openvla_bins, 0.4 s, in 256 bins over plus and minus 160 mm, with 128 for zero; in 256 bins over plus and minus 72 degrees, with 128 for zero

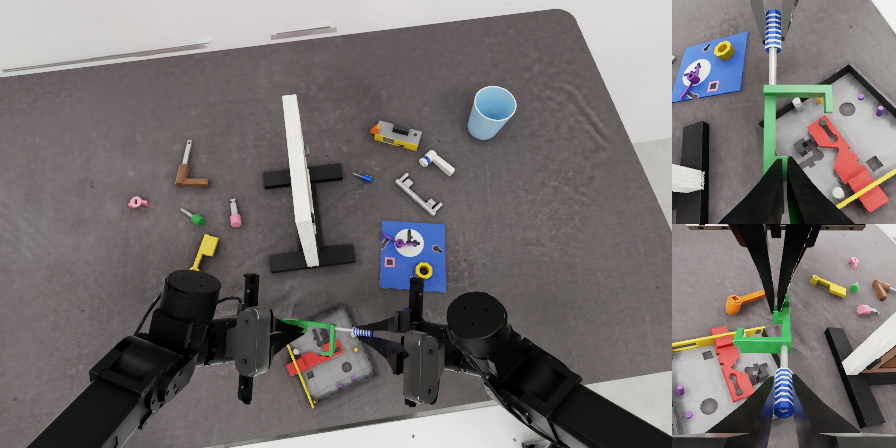R 42 157 623, -85 -2 53, 5 -100 4, 11. L -64 160 639, 75 7 66, -5 100 -5, 4. Camera 747, -1 -35 -94

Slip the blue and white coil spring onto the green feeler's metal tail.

121 128 130 128 128 128 23 128 128 128 128 128 128 0
